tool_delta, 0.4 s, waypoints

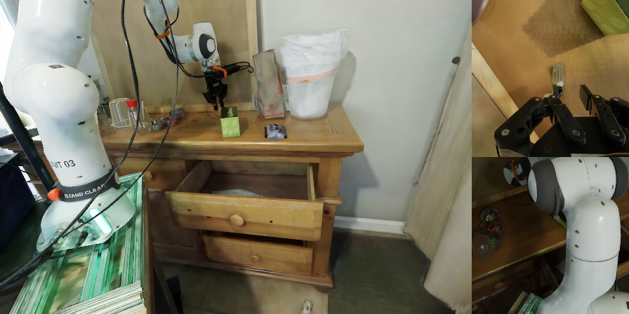R -109 290 1071, 6 100 5, -67 8 -74, 37. Camera 353, -5 47 88, 99 10 0

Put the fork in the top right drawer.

R460494511509499494499
